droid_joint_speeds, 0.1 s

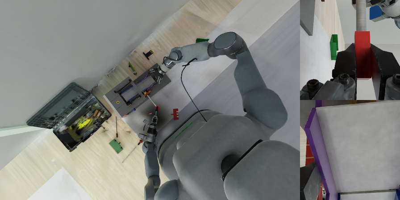R joints -3 56 -89 58 -127 -21 31, 450 -76 94, 6 75 -66, -100 8 -1, 80. L joints 76 -65 7 -58 -85 14 60, 265 21 117, 57 -82 0, 0 0 100, 12. Camera 294 68 1283, 4 -4 -100, -68 -74 0

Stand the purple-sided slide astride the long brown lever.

[0.00, 0.00, 0.00, 0.00, 0.00, 0.00, 0.00, 0.61, -0.04, 0.00, 0.00, 0.01, -0.01, 0.02, -0.02, 1.00]
